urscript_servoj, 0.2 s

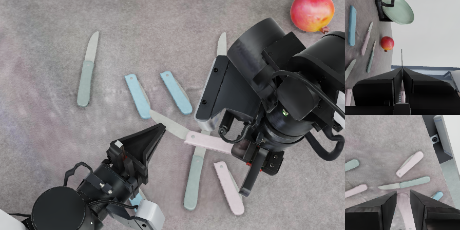R joints 35 83 67 -68 -5 -28, 210 -135 140, 5 12 -99, -89 46 1, 19. L joints -61 106 17 88 -21 89, 244 -8 127, 76 -64 -2, 3 1 100, 1. Camera 2 -15 723, 41 -2 -91, -1 -100 2
servoj([0.6057, 1.4570, 1.1755, -1.1821, -0.0790, -0.4848]) # right
rq_move(202) # right
servoj([-1.0586, 1.8519, 0.3024, 1.5363, -0.3606, 1.5595]) # left
rq_move(251) # left

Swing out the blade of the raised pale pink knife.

servoj([0.6371, 1.4484, 1.1670, -1.1587, -0.0653, -0.3358]) # right
rq_move(255) # right
servoj([-1.1144, 1.8519, 0.3224, 1.5201, -0.5228, 1.5694]) # left
rq_move(255) # left
